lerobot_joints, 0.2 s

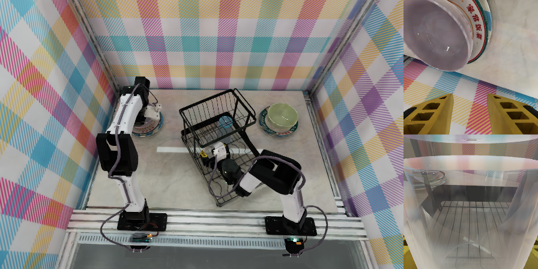R joints 55 118 34 74 26 3, 317 23 84, 86 48 -16, 49 -87 3, 77. L joints 0 110 102 -68 -23 81, 418 373 176, 21 39 -90, -94 -16 -29, 36. Camera -148 49 962, 53 2 -85, 3 -100 -1
{"right_j1.pos": 55.2, "right_j2.pos": 117.7, "right_j3.pos": 33.8, "right_j4.pos": 73.9, "right_j5.pos": 25.8, "right_j6.pos": 2.9, "right_grip.pos": 83, "left_j1.pos": 0.0, "left_j2.pos": 110.1, "left_j3.pos": 101.7, "left_j4.pos": -67.6, "left_j5.pos": -22.7, "left_j6.pos": 81.5, "left_grip.pos": 39}

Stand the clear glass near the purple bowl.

{"right_j1.pos": 58.1, "right_j2.pos": 107.5, "right_j3.pos": 25.0, "right_j4.pos": 71.5, "right_j5.pos": 25.8, "right_j6.pos": 5.7, "right_grip.pos": 71, "left_j1.pos": -2.0, "left_j2.pos": 100.6, "left_j3.pos": 91.5, "left_j4.pos": -65.6, "left_j5.pos": -8.8, "left_j6.pos": 73.1, "left_grip.pos": 54}
